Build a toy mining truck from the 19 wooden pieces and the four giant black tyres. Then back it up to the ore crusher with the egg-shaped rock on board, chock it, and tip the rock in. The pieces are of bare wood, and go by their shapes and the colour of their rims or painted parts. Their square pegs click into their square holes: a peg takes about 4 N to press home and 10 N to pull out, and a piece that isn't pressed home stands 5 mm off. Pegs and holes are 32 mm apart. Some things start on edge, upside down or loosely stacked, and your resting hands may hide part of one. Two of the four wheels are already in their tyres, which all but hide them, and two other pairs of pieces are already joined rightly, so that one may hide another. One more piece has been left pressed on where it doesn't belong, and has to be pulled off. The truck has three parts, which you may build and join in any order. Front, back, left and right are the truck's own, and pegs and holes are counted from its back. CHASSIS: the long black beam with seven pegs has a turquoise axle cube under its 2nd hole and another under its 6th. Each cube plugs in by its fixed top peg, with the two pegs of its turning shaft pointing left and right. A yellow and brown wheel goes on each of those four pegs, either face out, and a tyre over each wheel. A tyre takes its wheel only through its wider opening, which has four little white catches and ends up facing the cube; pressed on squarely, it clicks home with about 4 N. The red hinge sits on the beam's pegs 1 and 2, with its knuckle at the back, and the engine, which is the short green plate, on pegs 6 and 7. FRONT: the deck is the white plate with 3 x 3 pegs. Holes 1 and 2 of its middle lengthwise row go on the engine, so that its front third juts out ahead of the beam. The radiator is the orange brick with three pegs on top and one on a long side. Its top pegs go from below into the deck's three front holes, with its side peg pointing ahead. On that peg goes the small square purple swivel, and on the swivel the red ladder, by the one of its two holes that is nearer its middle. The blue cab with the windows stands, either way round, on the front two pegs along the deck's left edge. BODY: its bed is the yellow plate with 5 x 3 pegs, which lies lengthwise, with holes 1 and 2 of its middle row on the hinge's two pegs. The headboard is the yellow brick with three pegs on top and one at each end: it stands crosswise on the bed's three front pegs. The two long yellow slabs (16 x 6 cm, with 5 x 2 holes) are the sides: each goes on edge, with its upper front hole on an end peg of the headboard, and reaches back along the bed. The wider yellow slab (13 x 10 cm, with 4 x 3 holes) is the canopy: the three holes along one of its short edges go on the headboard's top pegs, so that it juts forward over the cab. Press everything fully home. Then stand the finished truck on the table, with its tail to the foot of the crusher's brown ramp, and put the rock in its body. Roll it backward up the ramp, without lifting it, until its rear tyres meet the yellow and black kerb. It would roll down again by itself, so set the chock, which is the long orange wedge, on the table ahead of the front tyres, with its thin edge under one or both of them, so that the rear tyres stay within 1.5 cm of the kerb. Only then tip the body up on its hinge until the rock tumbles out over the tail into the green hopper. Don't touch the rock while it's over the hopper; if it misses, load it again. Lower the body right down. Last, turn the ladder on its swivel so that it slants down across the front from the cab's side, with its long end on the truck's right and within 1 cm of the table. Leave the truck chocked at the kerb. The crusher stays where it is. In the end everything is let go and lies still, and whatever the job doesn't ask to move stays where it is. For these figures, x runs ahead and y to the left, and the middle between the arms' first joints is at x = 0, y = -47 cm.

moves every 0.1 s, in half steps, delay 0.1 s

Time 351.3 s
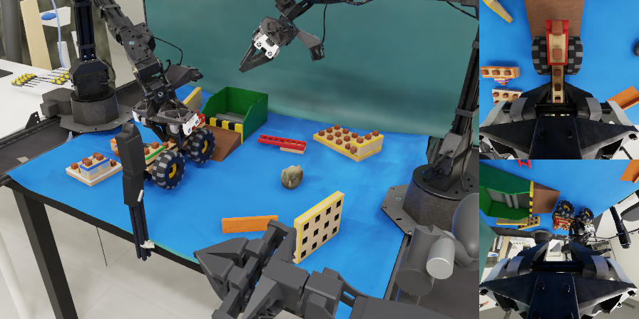C531 R503573481437578501491494401043 L463615464515596524587499450031

L498498507
hold
hold
hold
